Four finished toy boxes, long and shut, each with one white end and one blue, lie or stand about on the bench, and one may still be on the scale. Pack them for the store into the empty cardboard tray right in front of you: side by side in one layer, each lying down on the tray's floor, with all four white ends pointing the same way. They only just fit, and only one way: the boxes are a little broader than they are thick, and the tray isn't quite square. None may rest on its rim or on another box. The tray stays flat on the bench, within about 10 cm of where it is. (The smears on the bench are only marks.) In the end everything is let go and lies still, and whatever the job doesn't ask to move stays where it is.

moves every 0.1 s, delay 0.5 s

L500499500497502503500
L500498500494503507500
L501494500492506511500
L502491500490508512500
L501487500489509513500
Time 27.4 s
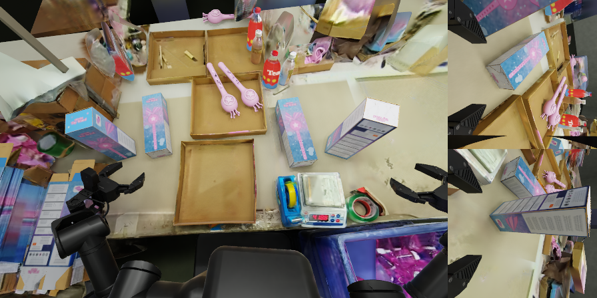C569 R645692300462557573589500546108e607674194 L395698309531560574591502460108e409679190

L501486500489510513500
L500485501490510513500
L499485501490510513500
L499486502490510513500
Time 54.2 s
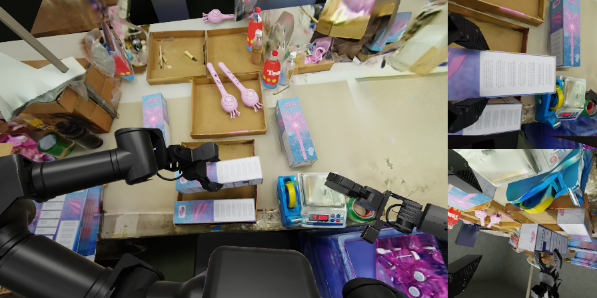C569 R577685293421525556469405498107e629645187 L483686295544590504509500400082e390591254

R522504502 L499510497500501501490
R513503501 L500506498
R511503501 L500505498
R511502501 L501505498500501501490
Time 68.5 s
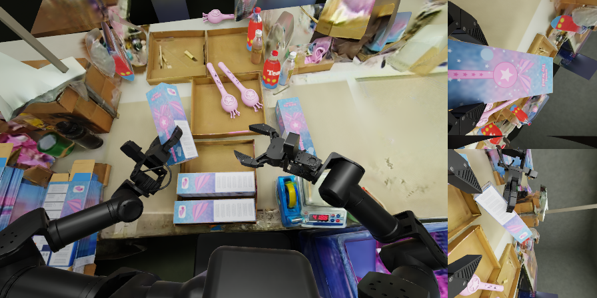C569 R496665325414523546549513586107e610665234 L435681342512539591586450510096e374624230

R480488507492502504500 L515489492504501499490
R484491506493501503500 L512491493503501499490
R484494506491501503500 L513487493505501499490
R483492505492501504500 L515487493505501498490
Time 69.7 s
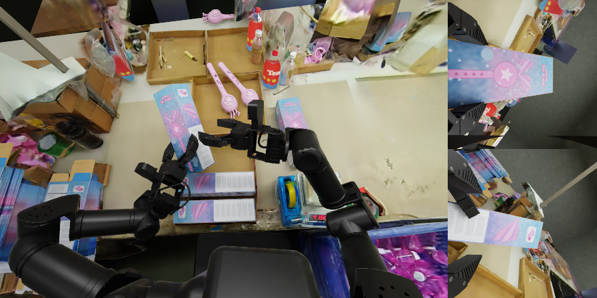C569 R470657331412529539548556568107e581669254 L452669330514520597585447499094e379628243

R495499502497501502500 L504492499503500499490
R497499501e503497502 L504492500503501499490
Re505497502 L502494502
L501495502
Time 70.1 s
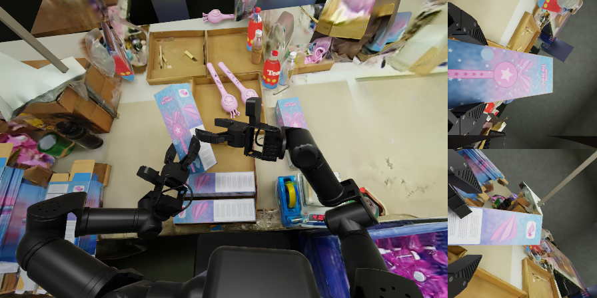C569 R468657332412528538547561563107e580668256 L454668328515516598584446496095e380630246

L501495501
L501494501
L501495501
L501497501
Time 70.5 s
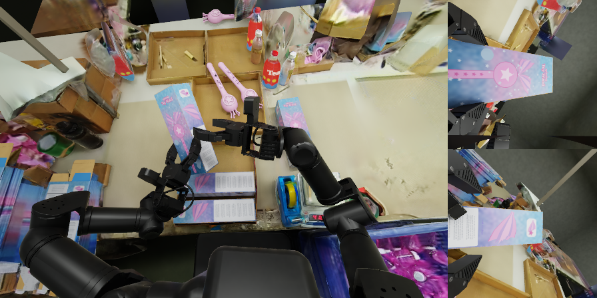C569 R466656332412528538546564562107e579668256 L455667328515515598583445495095e381630247

L500497501
hold
hold
hold
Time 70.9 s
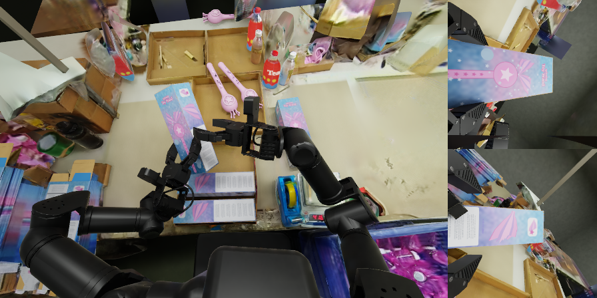C569 R466656332412528538546564561107e580667256 L455667328515514598583445495095e381630247

hold
R493503503
R486507506
R483507506
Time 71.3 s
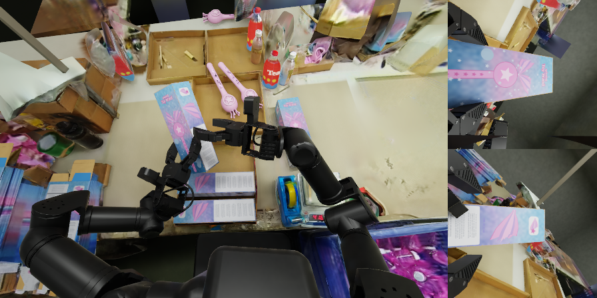C569 R466656332412528538546564561107e579667257 L455666328516513598583445494095e381630247

R483505506
R486503505e498493508
R487502503e501492508
R494503502500500500460
R498501500500500500460
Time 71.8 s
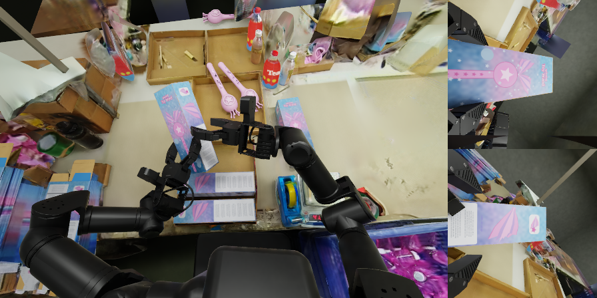C569 R462659335412528538547564561107e577667258 L455666328515513598583445494095e381630247

R499500499500500500462
R499500499500500500477
R500500499500500500480
R500500499500500500480
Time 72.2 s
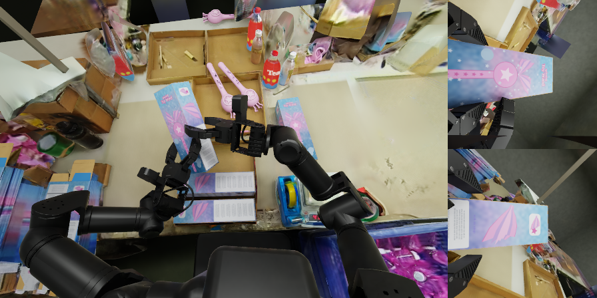C569 R458660337412528538547564561103e576665260 L455666328515513598583445494095e381630247

R500500499500500500480
L501500500500500500514
L501501500500500500513
L500501500500500500511
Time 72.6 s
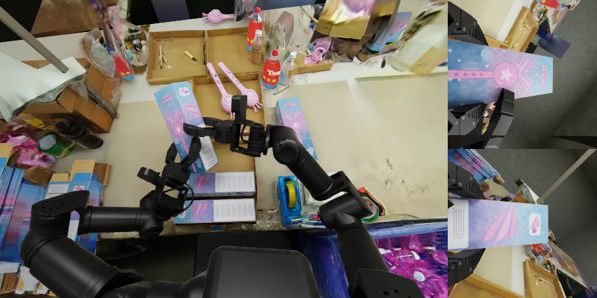C569 R458659337412528538547564561085e576665260 L455666328515513598583445494095e381630247

L500501500500500500506
R500498500 L499502500
R500498500 L499503500
R500498500 L499503500
R499498500
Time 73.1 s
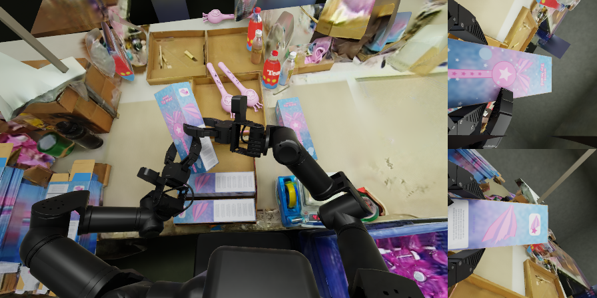C569 R458660336412528538547564561085e576665260 L455665328516512598583445494106e381630247

R499498500 L499500495
R499498500 L498499489
L497499483
Re508493505 L497500480
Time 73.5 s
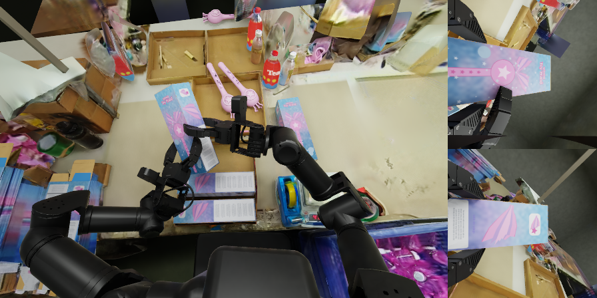C569 R458660336412528539547564561085e576665260 L456665328516512598583445494108e381630247

R506499499501497497490e514486509 L497500479
R513500498503494493490 L497500478
R514503503504492490490 L494501478499499500500
R511509507505491488490 L491502479499497500500
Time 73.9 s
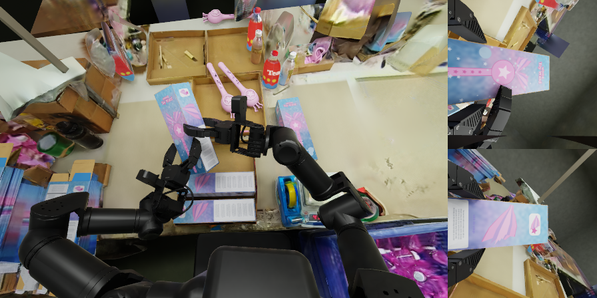C569 R458660336412528538547564561085e577664261 L455664325515511598583445493108e380631244

R508513512506491487490 L486503484498496500500
R506516513506490486490 L481503489499496500500
R505516511505490486490 L478504494499496500500
R504514509505491486490 L477505498499496500500
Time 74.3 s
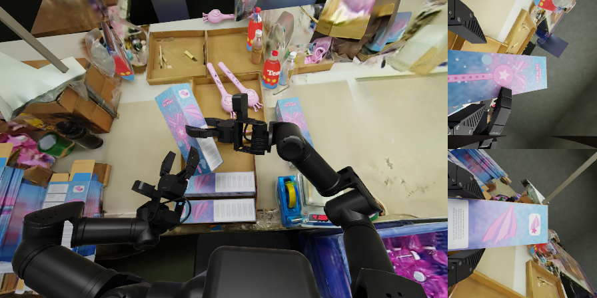C569 R461661335412534532546558567085e580658265 L453663316515511598583445493108e377631238

R504514506506491487490 L476504499500496500500
R504514503506490487490 L476503500500496500500
R506515499505489487490 L475505500499495501500
R506513497506489487490 L476504499500495501500
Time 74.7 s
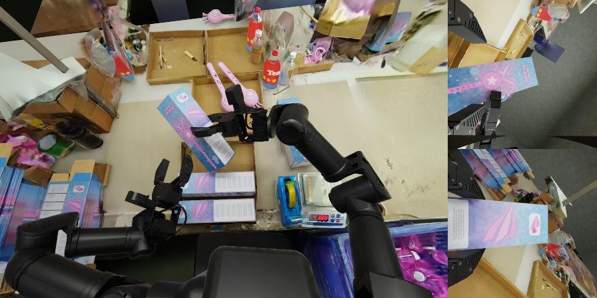C569 R463668338416549521545544578085e579647272 L446664311510512599583445499108e375631231

R507513492506489488490 L476504500500496500500
R507513488506489488490 L476504500500496500500
R508513484506488488490 L476503499500495500500
R508511482506487489490 L476504500500495500500
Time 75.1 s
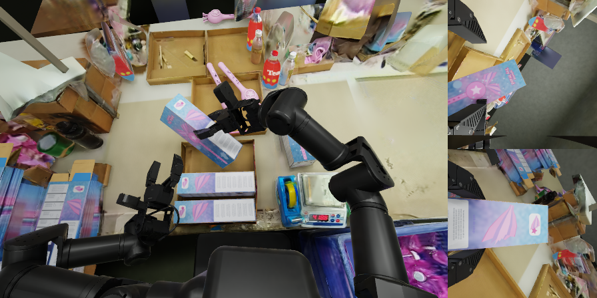C569 R464674338423563513539530587085e575637277 L437665311504513599583445504108e373629224

R508511479505487489490 L475504500500496500500
R510512478506488488490 L476504500500496500500
R509514481506489489490 L477503499499496501500
R507515484504490491490 L481502500500497501500
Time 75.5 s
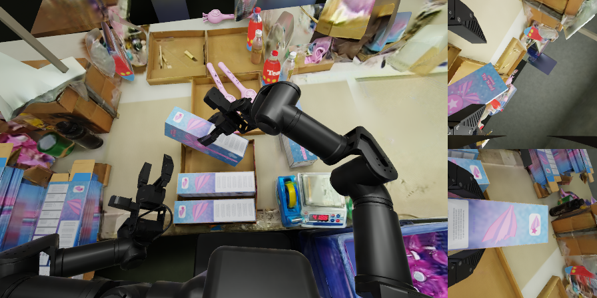C569 R467680333434575506527516595085e574629280 L427666311498512599583445508108e372628217

R507515489503493493490 L485502499500497500500e500499494
R504508495502496497490 L492502500
R502508499502498498490 L493501499500498500500
R503510501502498497490 L492501499
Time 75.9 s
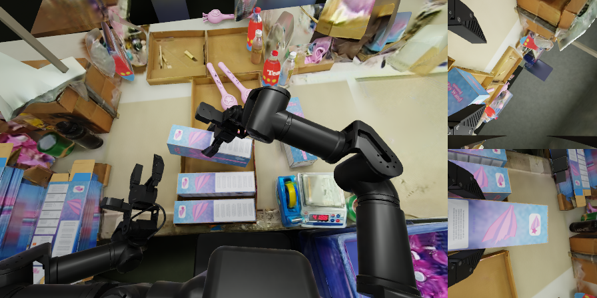C569 R469684323445584500510506599085e573624281 L418668312493513599583445513108e371627212

R503511500502498497490 L493502500500498500500
R502508501 L493503500
R502507502501499499490 L497501500500499500500
R502508502501499498490 L496501500
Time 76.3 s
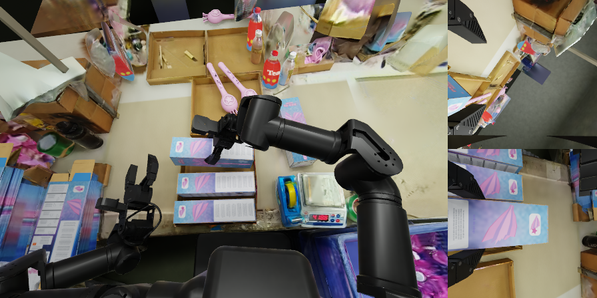C569 R470688320451587499503503600085e572622281 L414668312490512599582445515108e371627209

R503508501501499498490 L496501500500499500500
R503507502501499498490 L495501500
R503506502 L496501500500498500500
R502503502 L497501499
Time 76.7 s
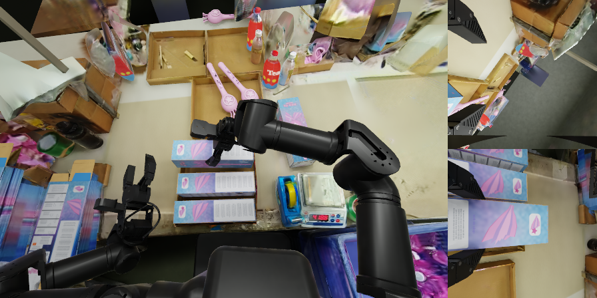C569 R470692319454589499500501600085e571623281 L411669311488512598582445517108e371627209

R503501504 Le500501496
R503501504 Le500500494
R503501504
R503501504
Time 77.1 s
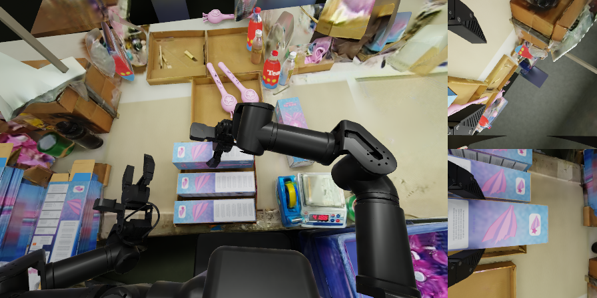C569 R470694318456590498498501600085e570623281 L409669311486512598581445519108e371627209

R503501503
R502501502
hold
hold
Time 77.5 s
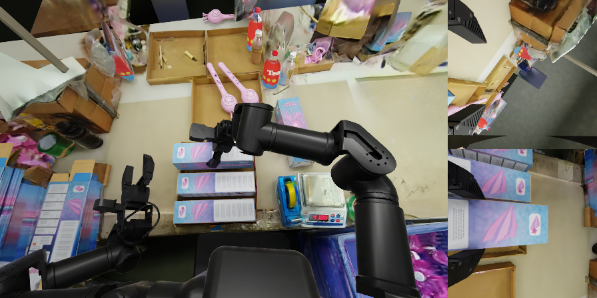C569 R470694318456590499498501600085e570623281 L410669311486512598581445519108e371627209

hold
R500502500501499502490
R500504500501499504490
R502512499500500503490
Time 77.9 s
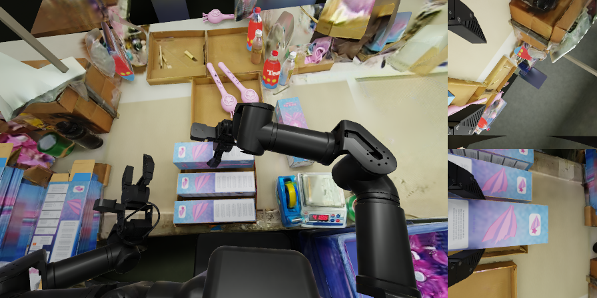C569 R471695319456590499499501600085e571623281 L410669311486512598581445519108e371627209

R502518497499500502490
R503514496
R505507497
R505502499
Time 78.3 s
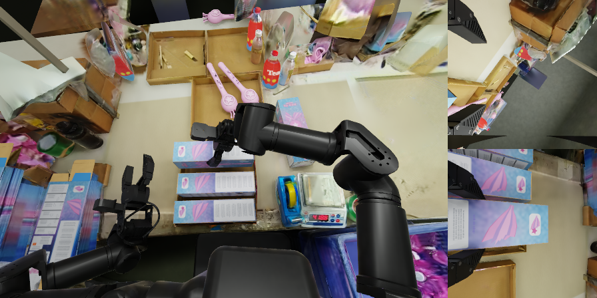C569 R471695320453588500498499600085e572624281 L410669311485512598581445519108e371627209

R505502498
R502506497500499499490
R499509496500499498490
R498510495499500497490
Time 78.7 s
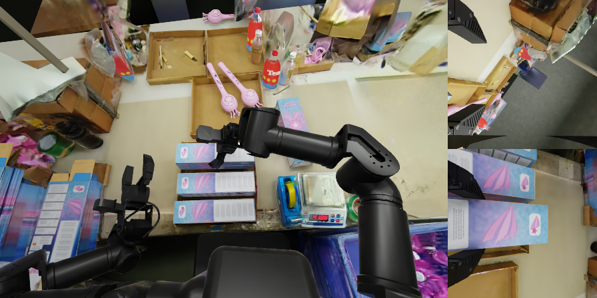C569 R473699319452588500498500600085e575626280 L410669311485512598581445519108e371627209

R498510496499500497490
R498514497
R498517498500500498490
R498513498
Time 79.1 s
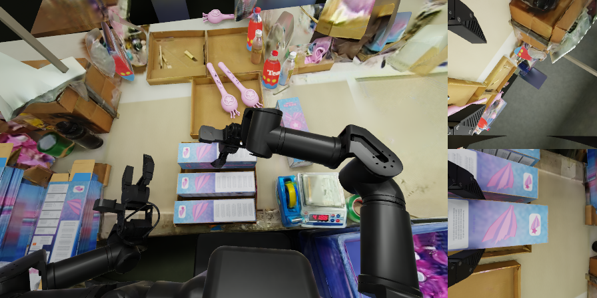C569 R474700319453588500498499600085e575627280 L410669311485512598581445519108e371627209

R498510497500499498490
R499510498
R498510497
R498509497
